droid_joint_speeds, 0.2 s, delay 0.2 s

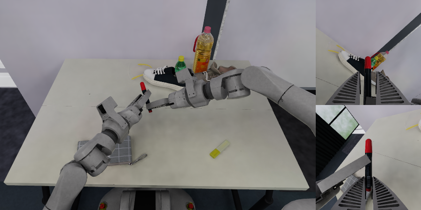R joints -10 -62 -79 -98 109 -47 10, 569 -23 182, 25 77 -59, 56 -61 -56, 15. L joints 93 15 17 -128 -64 22 26, 605 4 207, 90 -41 -15, -19 -67 71, 39. Camera -10 -32 815, 68 -2 -73, -1 -100 2

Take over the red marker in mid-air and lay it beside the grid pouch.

[0.00, 0.00, 0.00, 0.00, 0.00, 0.00, 0.00, 1.00, 0.01, -0.01, -0.02, 0.01, -0.02, -0.01, -0.04, 1.00]
